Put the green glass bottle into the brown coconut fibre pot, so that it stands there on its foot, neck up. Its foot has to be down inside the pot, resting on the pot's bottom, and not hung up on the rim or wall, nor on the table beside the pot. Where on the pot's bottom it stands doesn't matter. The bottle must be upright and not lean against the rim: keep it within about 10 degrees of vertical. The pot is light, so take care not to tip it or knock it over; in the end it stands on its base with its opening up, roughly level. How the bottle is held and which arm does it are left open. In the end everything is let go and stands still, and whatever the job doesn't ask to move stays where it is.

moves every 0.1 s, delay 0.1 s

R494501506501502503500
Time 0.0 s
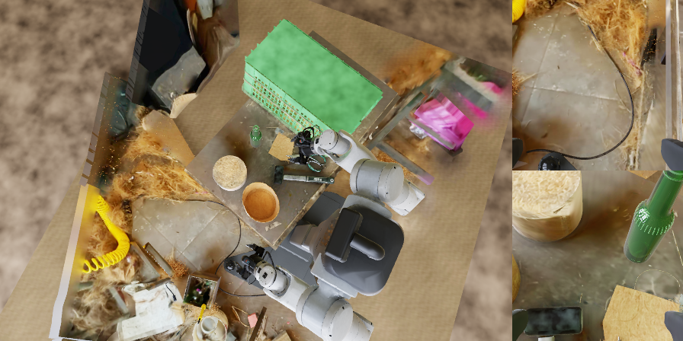C580 R538824331444582509516500599083e633770274 L484847218451581533555500584082e581771162

R487502511502504506500
R475505522503508512500
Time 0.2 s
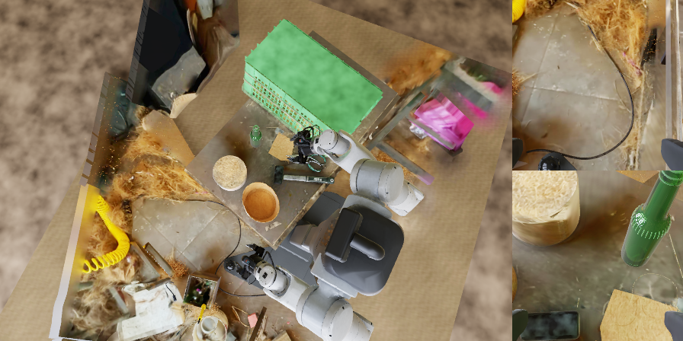C580 R537824333442580511518499598083e631771273 L484847218451581533555500584082e581771162

R465506530504510517500
R462508533504511519500
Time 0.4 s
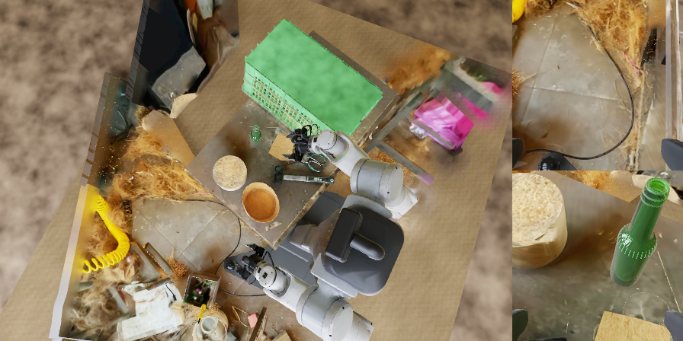C580 R531824338435574517524498597083e627774271 L484847218451581533555500584082e581771162

R462508533504512518500
R470507527503510515500
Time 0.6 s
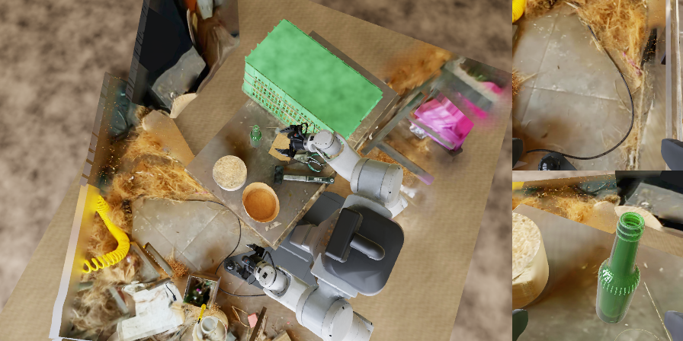C580 R523826345427563526531498595083e619778268 L484847218451581533555500584082e581771162

R475505520502507512500
R485504514502505507500
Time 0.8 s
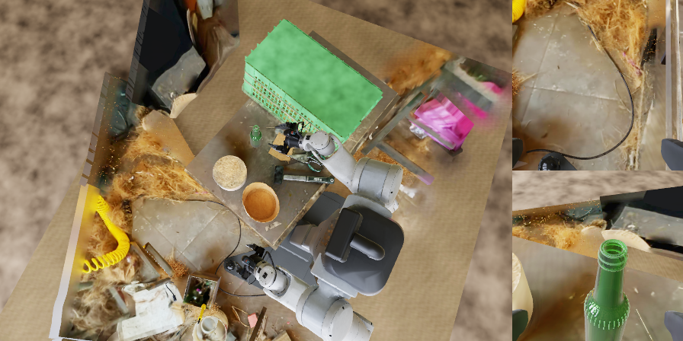C580 R517827350423555532537499593083e613781267 L484847218451581533555500584082e581771162

R490503509501503505500
R495502504500502502500
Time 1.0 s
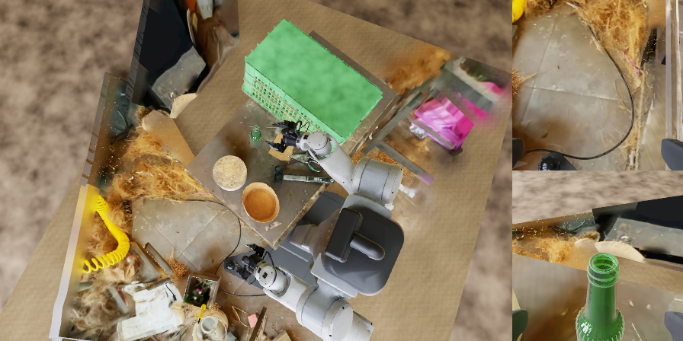C580 R514827353421551535540500592083e610782267 L484847218451581533555500584082e581771162

R499502501
hold
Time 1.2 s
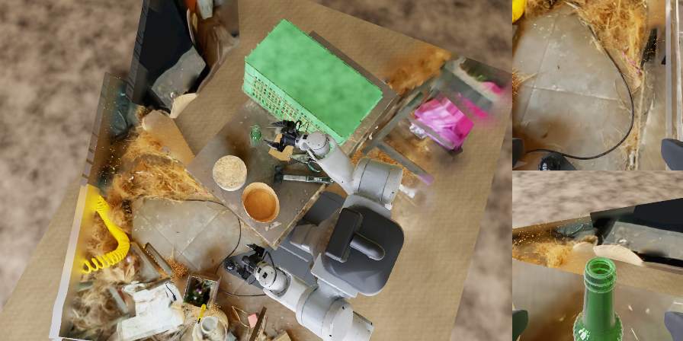C580 R514828353421550536541500591083e609782267 L484847218451581533555500584082e581771162

hold
hold
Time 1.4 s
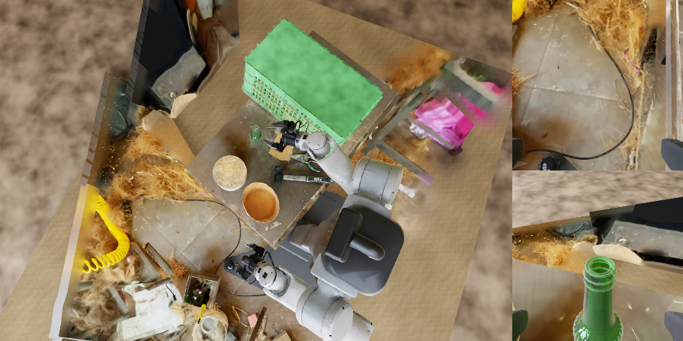C580 R514828353421550536541500591083e609782267 L484847218451581533555500584082e581771162

R494504503
R489508505
R480515510
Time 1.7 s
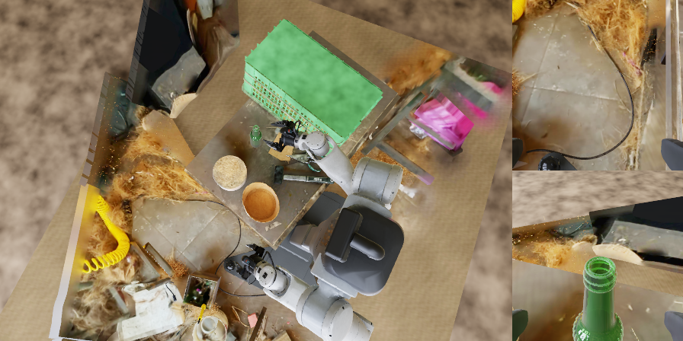C580 R512829354421550536542500591083e608783268 L484847218451581533555500584082e581771162

R475519513
R471521515500499501474
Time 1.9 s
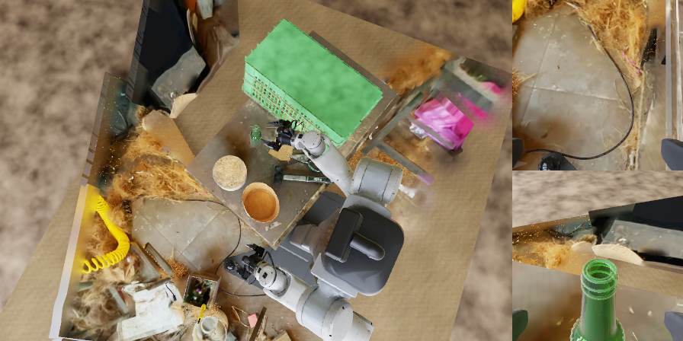C580 R508832356421550536542500591083e604784271 L484847218451581533555500584082e581771162

R471521515500499501474
R478517512500500500482
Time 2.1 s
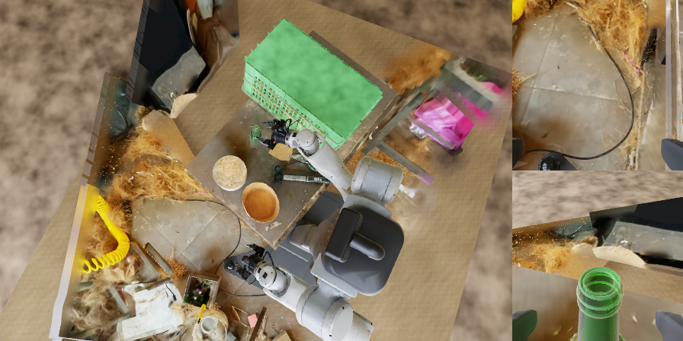C580 R503836359421550536541500591066e600786275 L484847218451581533555500584082e581771162

R485511508500500500494
R491507505
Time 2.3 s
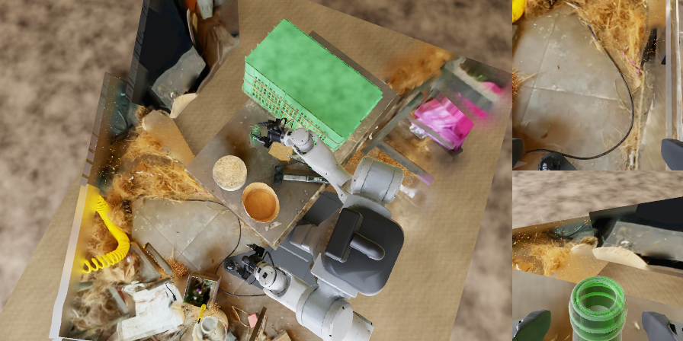C580 R499839361421550536541501591056e596786278 L484847218451581533555500584082e581771162

R495504504
R498502502500500499460
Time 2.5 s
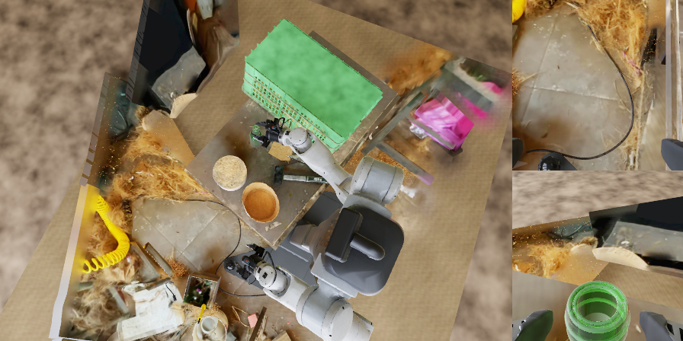C580 R497840362421550536541501591054e595787279 L484847218451581533555500584082e581771162

R500501502500500499460
R500500501500500500460
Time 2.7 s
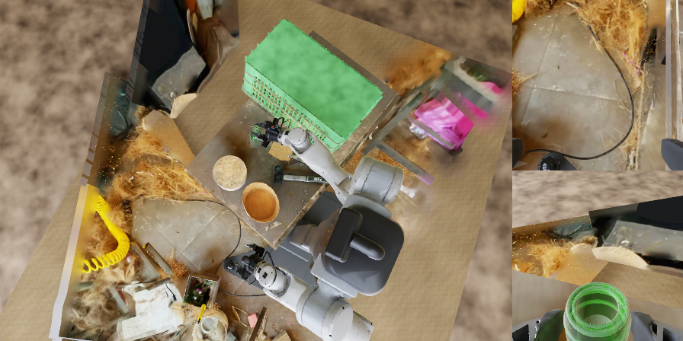C580 R497841362421550536541501591036e594787280 L484847218451581533555500584082e581771162

R500500501500500500470
R500500501500500500470
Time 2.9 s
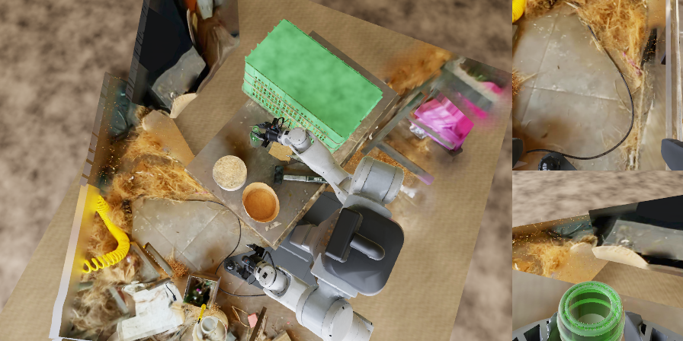C580 R497841362421550536541501591031e594787280 L484847218451581533555500584082e581771162

R500500501500500500470
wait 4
R500494500501498500490
R500489500501497500490
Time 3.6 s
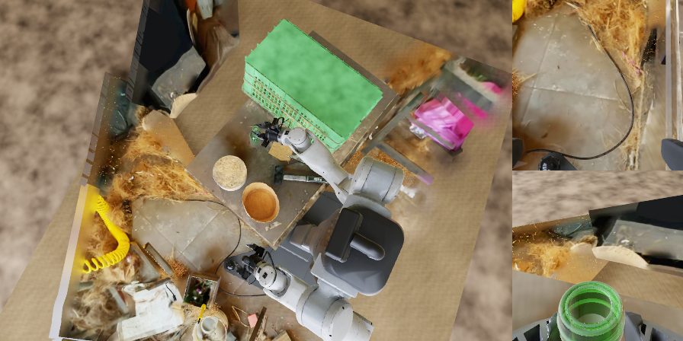C580 R497841362421550535541501591031e594787280 L484847218451581533555500584082e581771162

R499472500501493501490
R498459499500490501490
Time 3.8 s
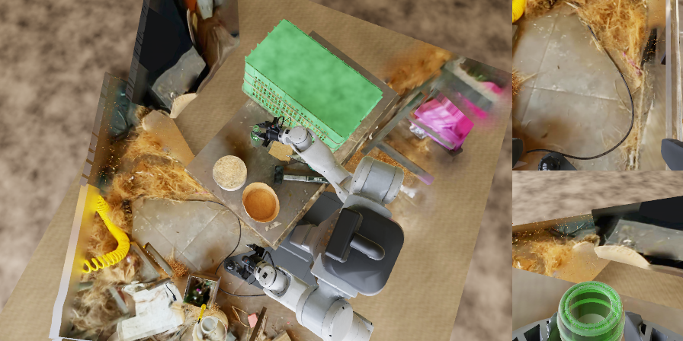C580 R497839362420551532538501592031e596787281 L484847218451581533555500584082e581771162

R499445496501487501490
R500438490501485501490
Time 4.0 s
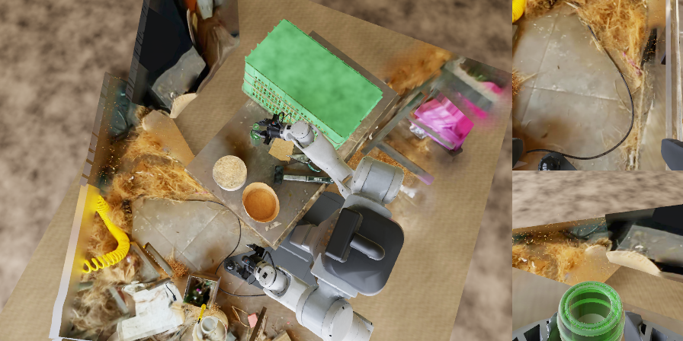C580 R497828360417551523528502596031e599786285 L484847218451581533555500584082e581771162

R500440477502483501490
R501447465502483501490
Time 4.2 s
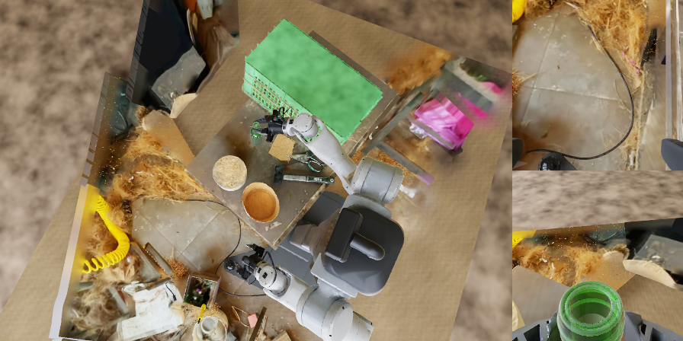C580 R497815357415551514516501599031e603785289 L484847218451581533555500584082e581771162

R503462450501483501490
R504472443501483501490
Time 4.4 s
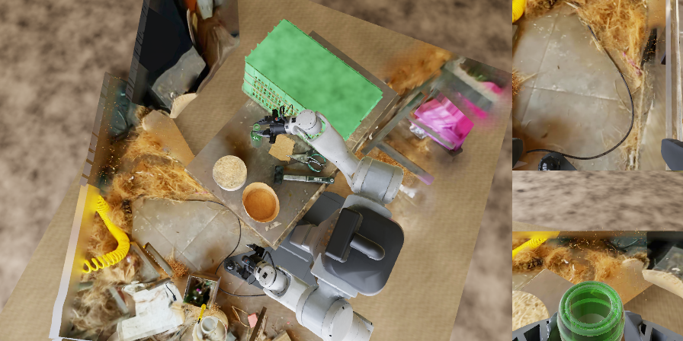C580 R498809350414551506507501600031e607784290 L484847218451581533555500584082e581771162

R505485437500483501490
R505491435500483501490
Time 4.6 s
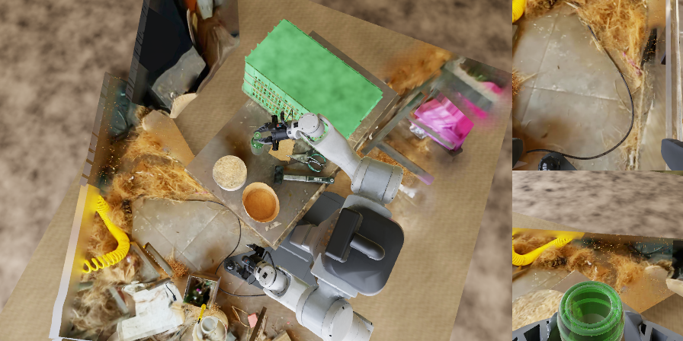C580 R498805338414550496496500600031e611782289 L484847218451581533555500584082e581771162

R505496434500483500490
R504497434500483500490
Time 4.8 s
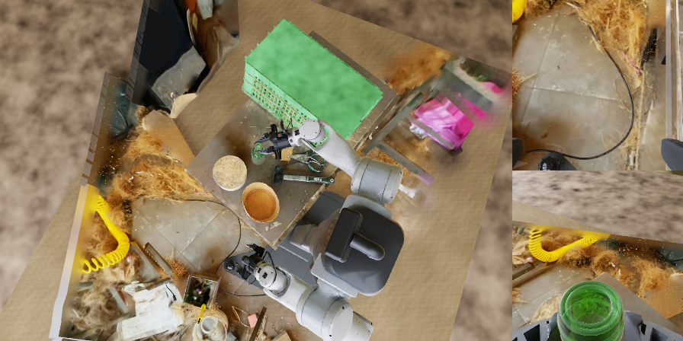C580 R499804325415550486484501599031e615781287 L484847218451581533555500584082e581771162

R505498435500483501490
R505498434500483501490
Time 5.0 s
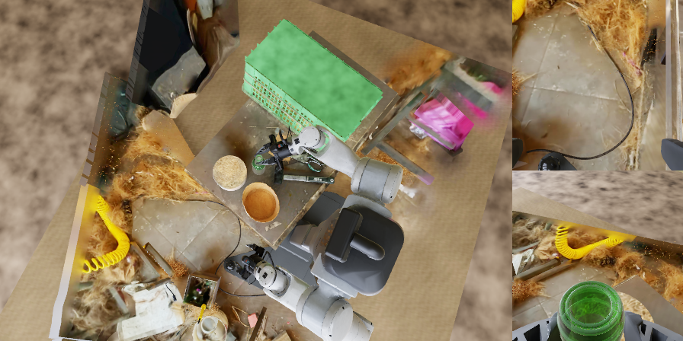C580 R500804309418550473469501595031e619779285 L484847218451581533555500584082e581771162

R506499435500483501490
R505499434500482501490
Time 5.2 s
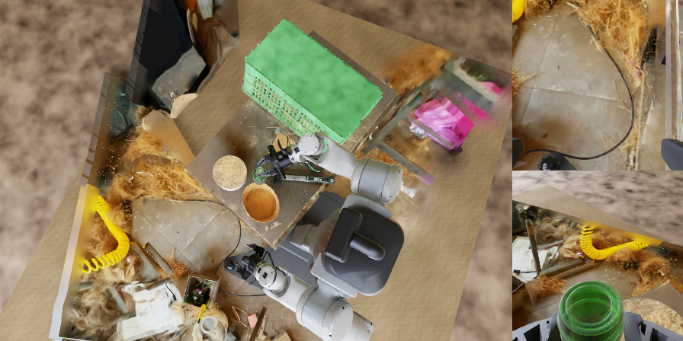C580 R501804300420551466461500592031e621779285 L484847218451581533555500584082e581771162

R504505446500485500490
R503509458499488501490
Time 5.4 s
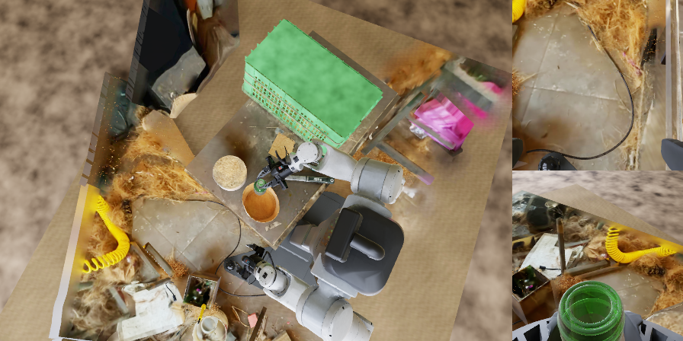C580 R502805288425551457451500587031e622778285 L484847218451581533555500584082e581771162

R502512476499492501490
R502513487500495500490
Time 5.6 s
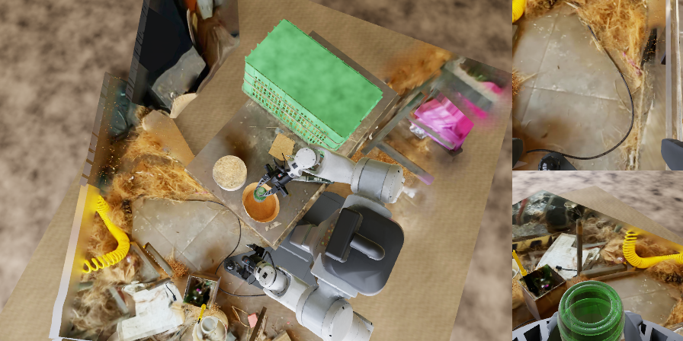C580 R502807281428550452444500583031e622778285 L484847218451581533555500584082e581771162

R500506495
R499500497
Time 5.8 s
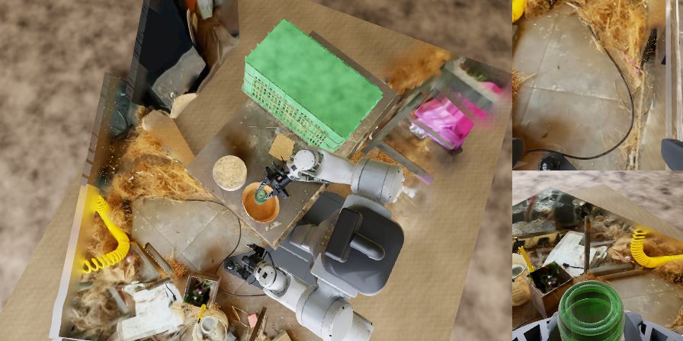C580 R503810279430550450442500582031e622778286 L484847218451581533555500584082e581771162

R499498499
R499498500
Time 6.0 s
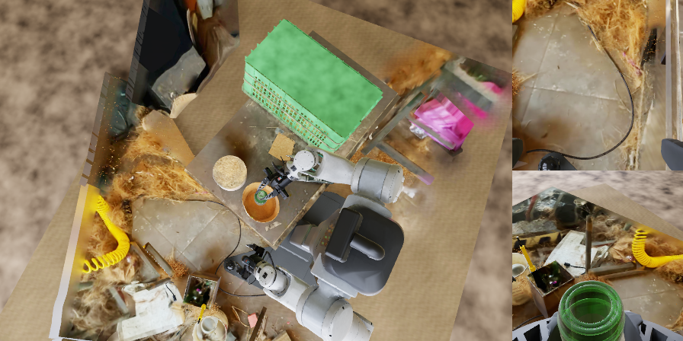C580 R503810278430550450442500581031e622778286 L484847218451581533555500584082e581771162

R499498500
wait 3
R500508499
R500517499
R501532499
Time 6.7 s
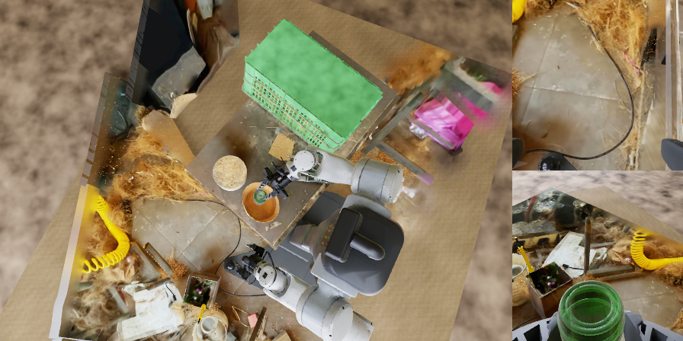C580 R502812278429550450442499581031e622778285 L484847218451581533555500584082e581771162

R501541499
R501545499
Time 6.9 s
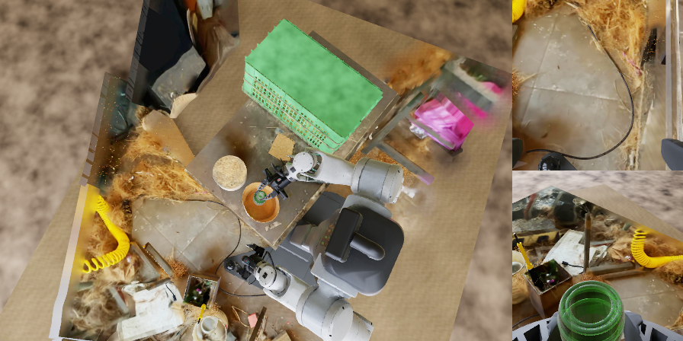C580 R502818278429550450442499581031e622778285 L484847218451581533555500584082e581771162

R501545499
R501537500
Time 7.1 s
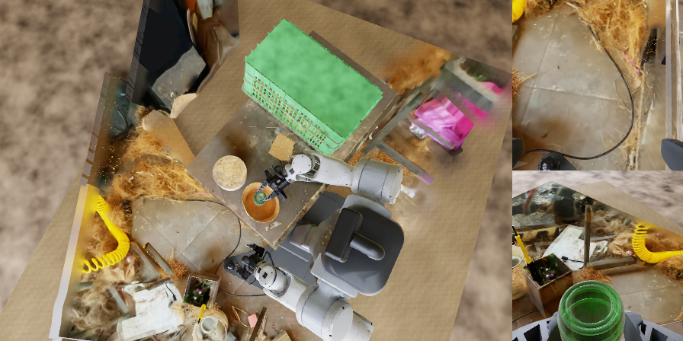C580 R503827278429550450442499581031e620779284 L484847218451581533555500584082e581771162

R501530499
R500520499
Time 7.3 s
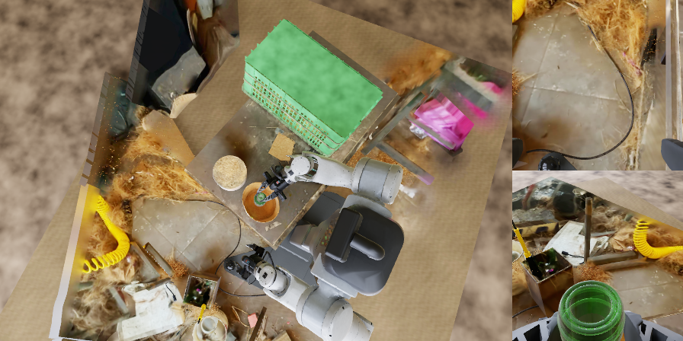C580 R503835279429550450442499581031e619780284 L484847218451581533555500584082e581771162

R500515499
R500510500
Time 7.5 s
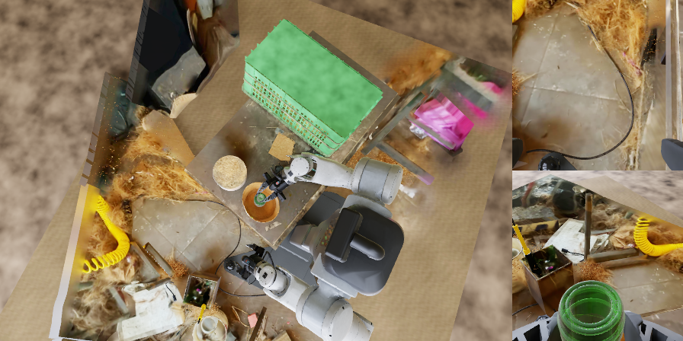C580 R503838279429550450442500581031e618780284 L484847218451581533555500584082e581771162

R500509499
R500505499
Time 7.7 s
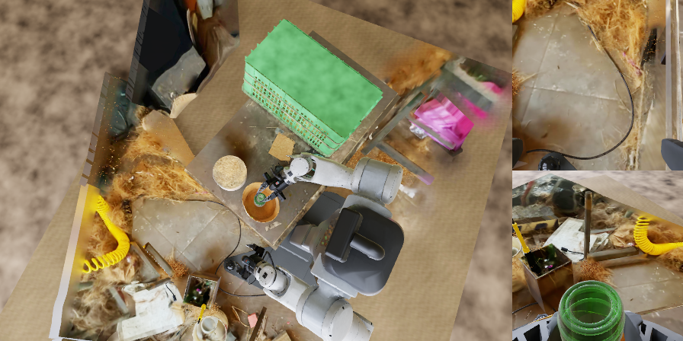C580 R503839279429550450442500581031e617780284 L484847218451581533555500584082e581771162

R500502499
hold
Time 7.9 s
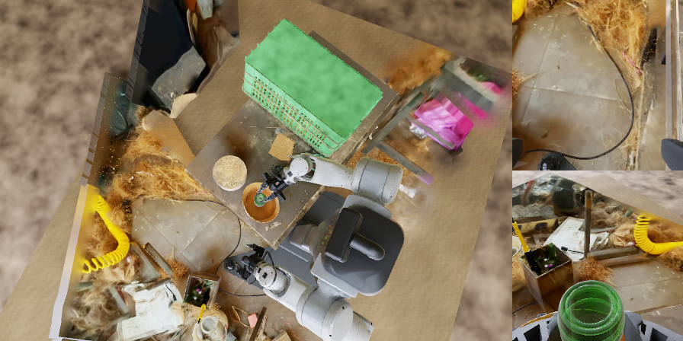C580 R503840279429550450442500581031e617780284 L484847218451581533555500584082e581771162

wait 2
R500501499499500500522
R500501499499500500522
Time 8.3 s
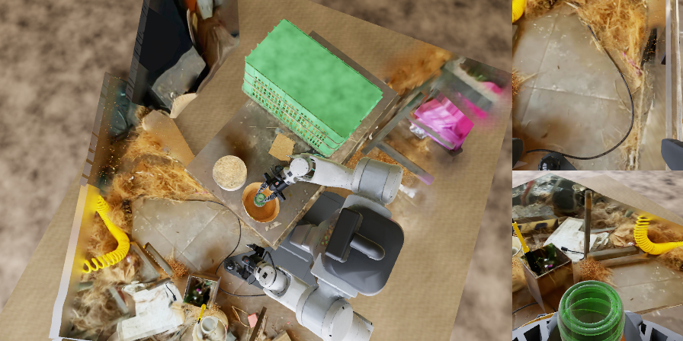C580 R502839278429550450442500581033e617780284 L484847218451581533555500584082e581771162

R501501500500500499519
R502502500
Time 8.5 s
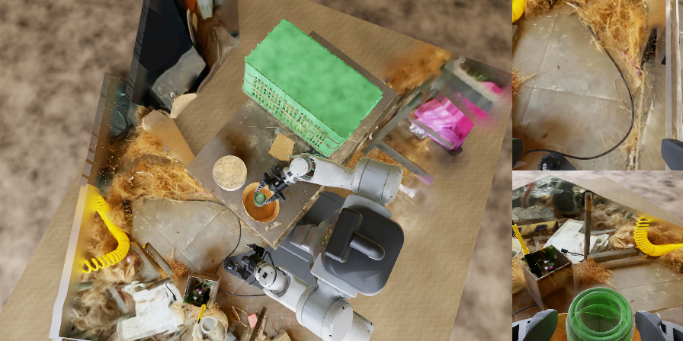C580 R502839278429549450442500581050e617781284 L484847218451581533555500584082e581771162

hold
hold
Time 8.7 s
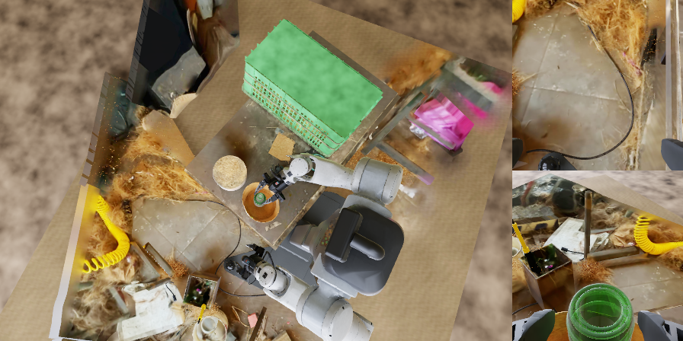C580 R503840278430550450442500581052e617781284 L484847218451581533555500584082e581771162

hold
R505497503500500500531
R510493507500500500531
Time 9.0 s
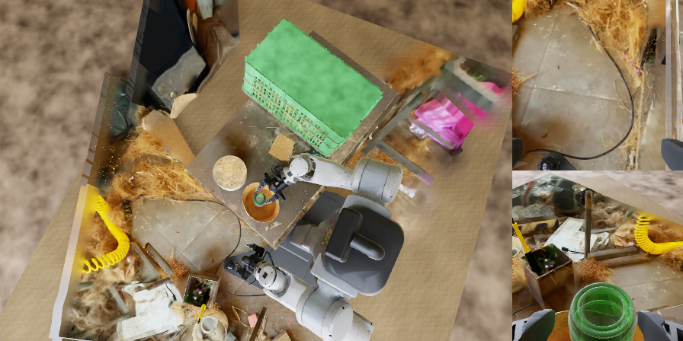C580 R503839278430550449442500581064e618780284 L484847218451581533555500584082e581771162

R519484516500500500518
R526477521
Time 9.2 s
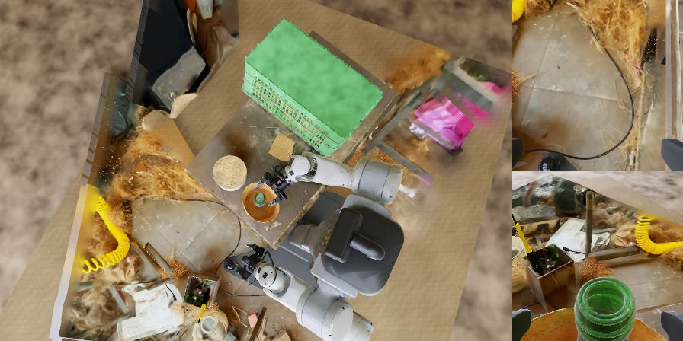C580 R507836280430549449441501581082e621778285 L484847218451581533555500584082e581771162

R528474523
R526472520
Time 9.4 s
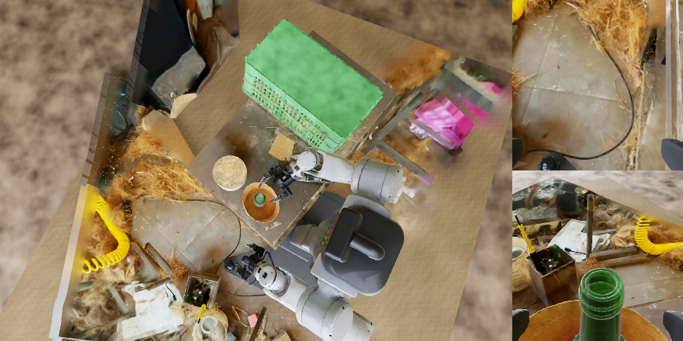C580 R512831285430549449442501581082e625776286 L484847218451581533555500584082e581771162

R518478514
R511484509
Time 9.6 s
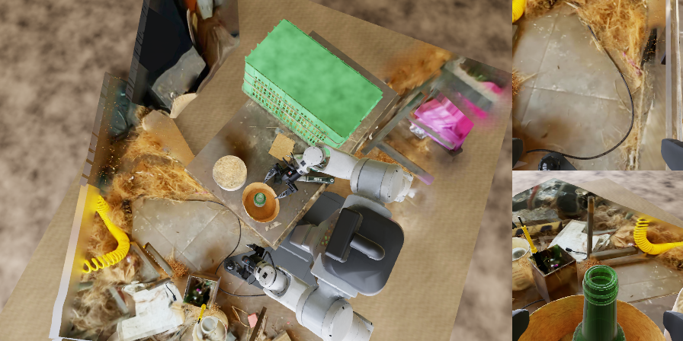C580 R516826288430550449442501581082e629773287 L484847218451581533555500584082e581771162

R505492504
R501497503
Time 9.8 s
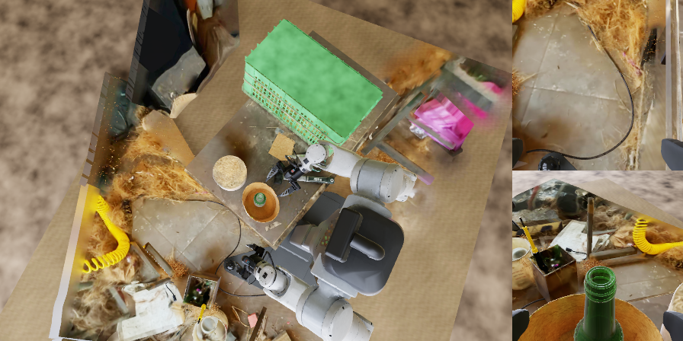C580 R518824289430550449442500581082e630772287 L484847218451581533555500584082e581771162

hold
hold
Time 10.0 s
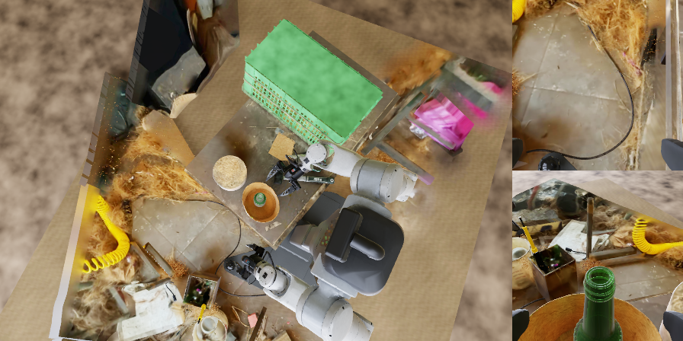C580 R518824289430550449442501581082e631772287 L484847218451581533555500584082e581771162

hold
hold
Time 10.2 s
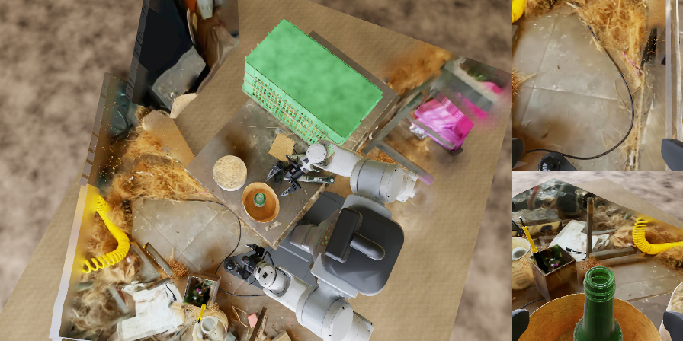C580 R518824289430550449442501581082e631772287 L484847218451581533555500584082e581771162

hold
hold
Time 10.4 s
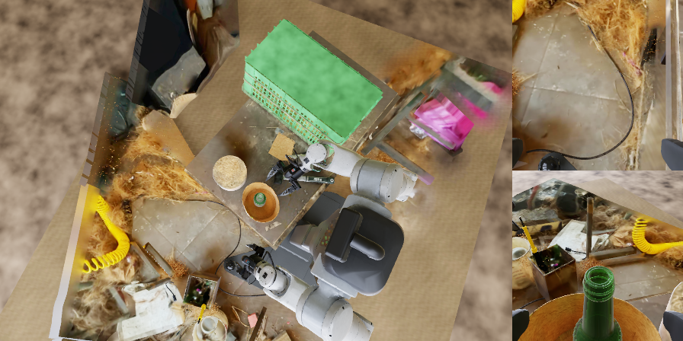C580 R518824289430550449442501581082e630772287 L484847218451581533555500584082e581771162

hold
hold
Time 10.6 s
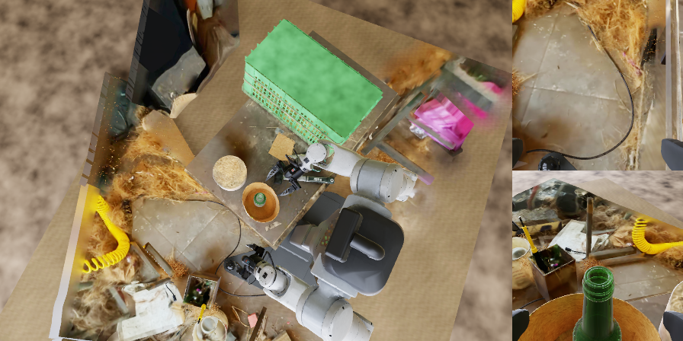C580 R518824289430550449442500581082e630772287 L484847218451581533555500584082e581771162

hold
hold
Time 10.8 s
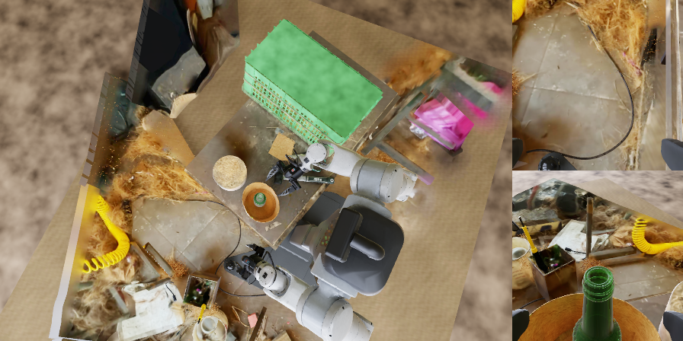C580 R518824289430550449442500581082e630772287 L484847218451581533555500584082e581771162

hold
hold
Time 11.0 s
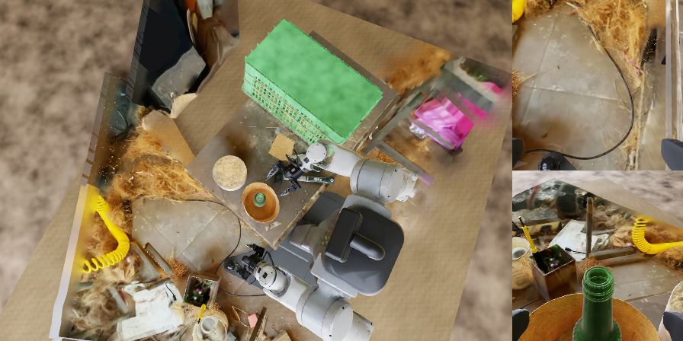C580 R518824289430550449442500581082e630772287 L484847218451581533555500584082e581771162

done
